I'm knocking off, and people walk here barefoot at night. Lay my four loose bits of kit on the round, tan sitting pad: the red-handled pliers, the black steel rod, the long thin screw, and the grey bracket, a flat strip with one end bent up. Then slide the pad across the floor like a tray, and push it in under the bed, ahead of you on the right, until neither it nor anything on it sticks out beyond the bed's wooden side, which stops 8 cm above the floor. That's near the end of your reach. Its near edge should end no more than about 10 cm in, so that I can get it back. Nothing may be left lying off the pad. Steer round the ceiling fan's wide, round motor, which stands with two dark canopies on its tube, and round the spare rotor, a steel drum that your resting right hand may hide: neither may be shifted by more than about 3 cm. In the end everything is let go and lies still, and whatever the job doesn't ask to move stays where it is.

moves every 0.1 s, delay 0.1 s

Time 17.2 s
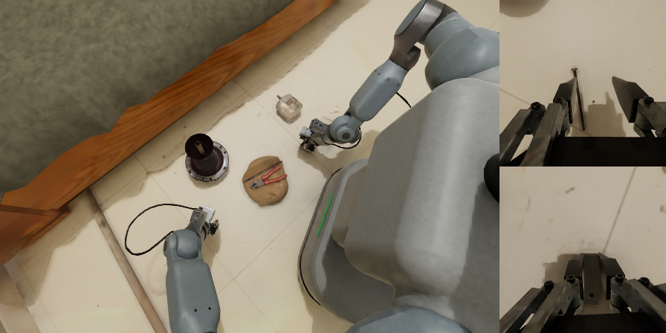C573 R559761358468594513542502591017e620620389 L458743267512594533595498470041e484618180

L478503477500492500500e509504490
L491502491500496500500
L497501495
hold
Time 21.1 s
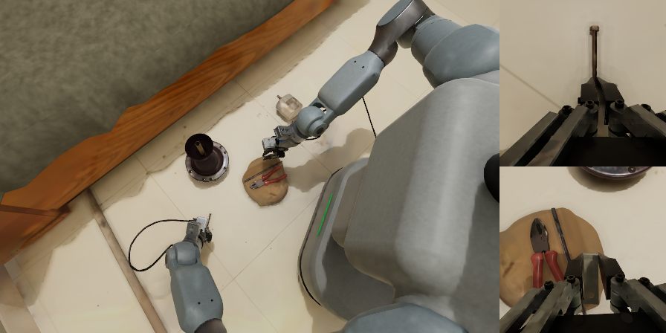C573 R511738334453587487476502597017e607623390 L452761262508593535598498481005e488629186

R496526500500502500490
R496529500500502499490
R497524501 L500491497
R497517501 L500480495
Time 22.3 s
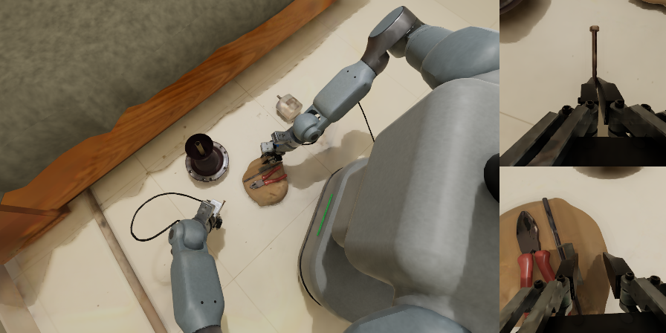C573 R512745334455588487476502597030e605625389 L468740277517594530589498454005e484621185

R524470515503476495500 L542495554501520500496
R528487514504468492500 L539494555501520500496
R529496522506467492500 L537494553501520500496
R528498526507468493500 L537495552501520500496
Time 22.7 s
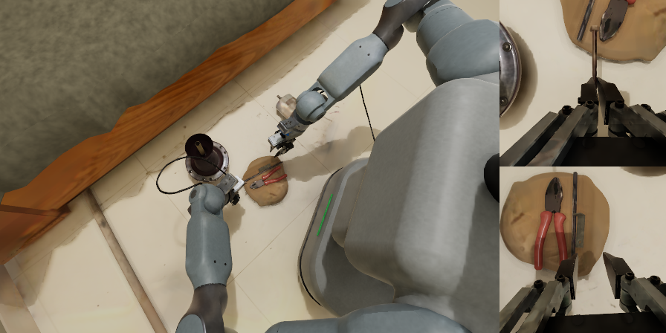C573 R523735338471593476441502581030e607611396 L487739299526594524572498431005e481627202

R530499525509468493500 L534496550500519501496e502511553
R529498523509467494500 L532496548500518501496e506510553
R529498521509467495500 L525496537501512499496
R530499522510467496500 L516498523500508500496
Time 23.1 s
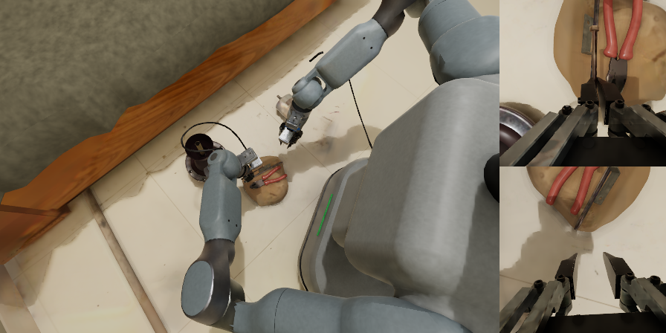C573 R536735347492597479410502543030e604603399 L502738318531594517551498414005e481630223

R530498519510468498500 L502500509500504501496
R529497517509469499500 L498497506
R523498511506477499500 L495498501
R516498506504485499500 L496497501
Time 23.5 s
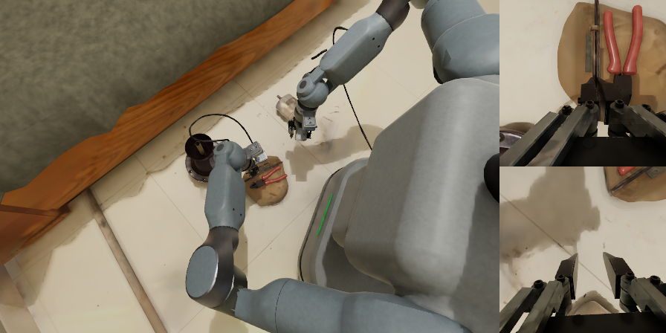C573 R548735356501600492400501500030e604599400 L506738322532594515547498412005e482631229

R508499502502492500500 L496497502
R503499499e506501499 L496497502
Re505502499 L497498501
hold
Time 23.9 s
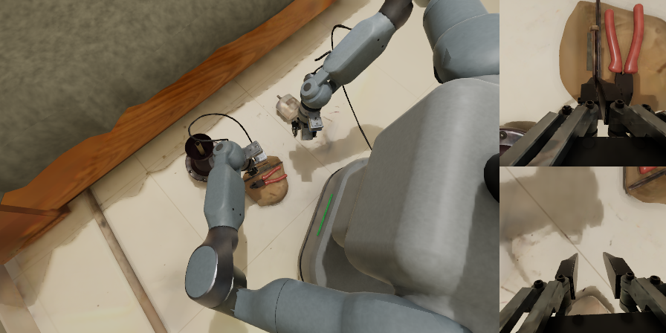C573 R551735357502600495401502489030e605598400 L505738322532594515546498411005e482631229

hold
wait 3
L498508501501494498496
L497516502502489497496
L498527499502484496496
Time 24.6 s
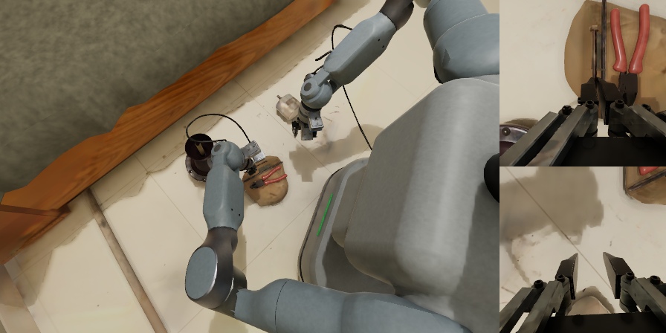C573 R551735357502600495401502489030e606598400 L502740323532593519553500415005e484633227

L501531498502483495496
L503527498501489496496
L504521498500495498496
L505510501500499499514
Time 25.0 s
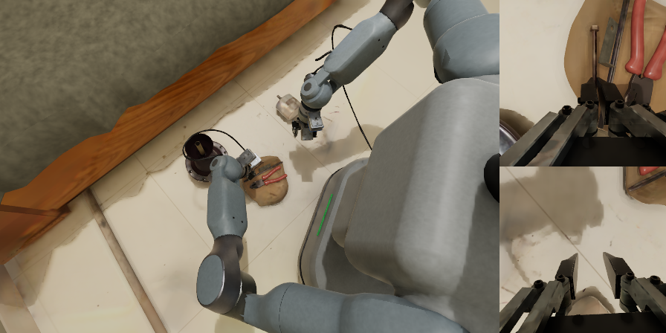C573 R551735357502600495401502489030e606598400 L501750323532591526566499424005e487638224

L506504501500500499514
L505502500500500499511
L505502500
L505502500
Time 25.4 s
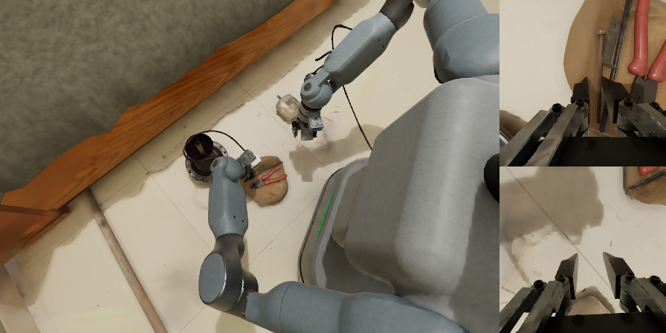C573 R551735357502600495401502489030e606598400 L502750323532591526565499424017e488638225

L505502500
L504502500
R496501489500500500540 L503501500
R492503477500499500540
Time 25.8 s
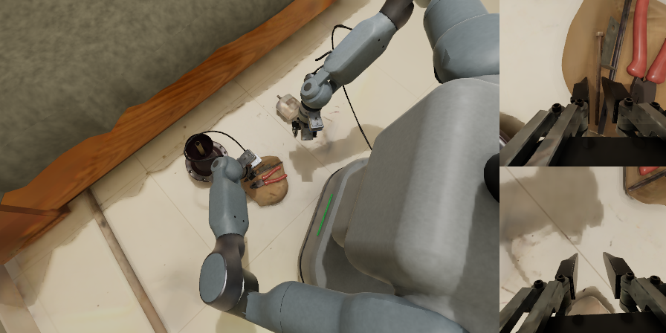C573 R551735356502600496401502490036e605599400 L503751323533591526566498424017e488639225

R483505454500498500540 L499490499
R478507441501498500524 L497479497
R475507430501497501512 L489465488500499500500
R476507431501497501500e460550476 L481455482501498500500
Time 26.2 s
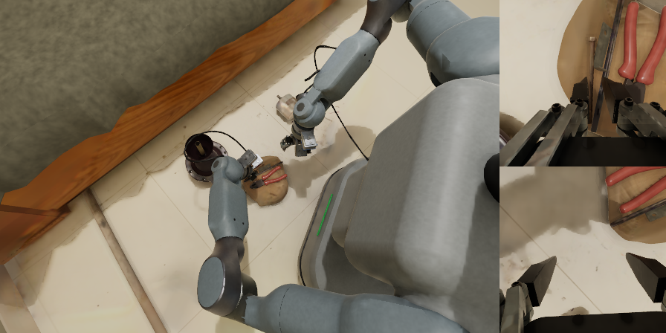C573 R542737335502600498401502488084e591613395 L503744320533591526566497425017e487636218

R476507430500497500500e464553469 L473463466502495500500e492485450
R476509430500498500500 L470474453502492500500e500488440
R474509432 L469485443501491499500
R480510429500501499500e502569433 L473488442502491498500
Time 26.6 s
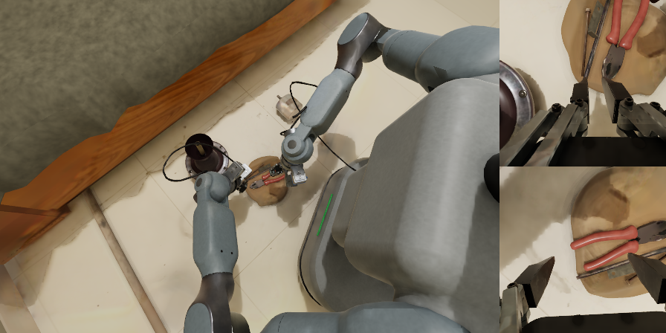C573 R532740311501600501402501482084e581633382 L492734305531590530572498431017e484631201

R479509432500500499500e491555433 L471488443502491499500
R479509434500500499500 L470489441501491499500
R484508452 L470489442502491499500
R489506467500500500500 L469490441502491499500e520483454
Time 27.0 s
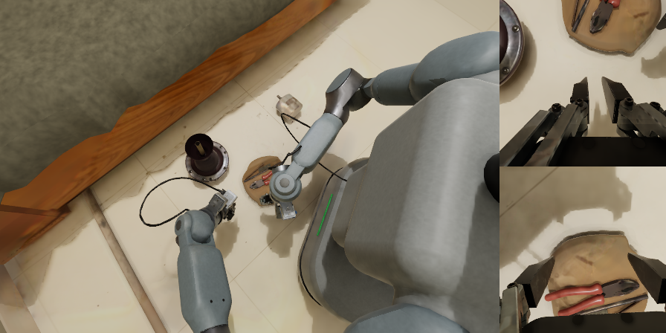C573 R523743285501600501402501481084e577654358 L480730282529588537581498441017e488623179

R495504487 L469490440501490499500e522483459
R499501496 L469490441502490499500
Re508505493 L469491442502491500500
Re510506491 L469492442500491500500
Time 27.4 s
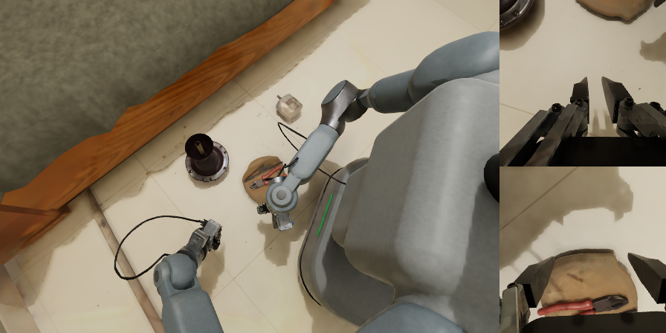C573 R521744280500600502402501481084e575657351 L466725255525586544589498454017e496615162

R502501497 L477494457500493500500
R500500497 L484496470500495500500
L494498487
Re506504494 L497499494
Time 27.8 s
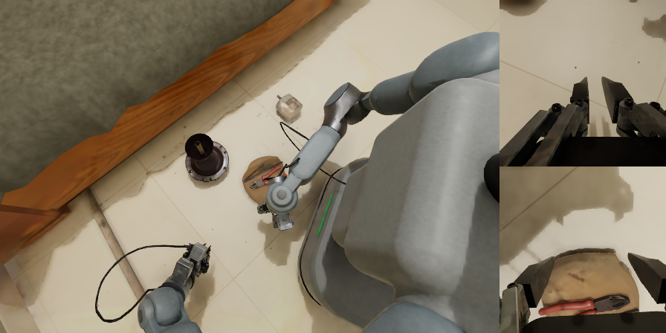C573 R521744279501600502402502481084e577658350 L459724242521586546592498461017e499610157

Re505504494
R502501499
hold
hold
